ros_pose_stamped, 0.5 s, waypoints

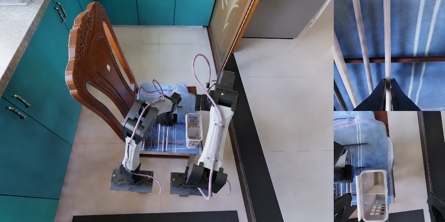R 282 -201 311, 46 -1 -89, -3 -100 0, 90. L 305 -16 24, -3 -2 -100, 0 -100 2, 5. Camera -140 -36 970, 50 3 -87, 6 -100 0
right_pose: {position: {x: 0.2816, y: -0.2010, z: 0.3113}, orientation: {x: 0.971, y: -0.013, z: 0.239, w: 0.002}}
right_gripper: {position: 0.0896}
left_pose: {position: {x: 0.3052, y: -0.0163, z: 0.0241}, orientation: {x: 1.000, y: -0.002, z: -0.016, w: 0.008}}
left_gripper: {position: 0.0052}

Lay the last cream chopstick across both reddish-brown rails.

right_pose: {position: {x: 0.2815, y: -0.2009, z: 0.3114}, orientation: {x: 0.971, y: -0.012, z: 0.239, w: 0.002}}
left_pose: {position: {x: 0.3081, y: -0.0152, z: 0.0232}, orientation: {x: 1.000, y: 0.004, z: -0.004, w: -0.001}}
left_gripper: {position: 0.0000}
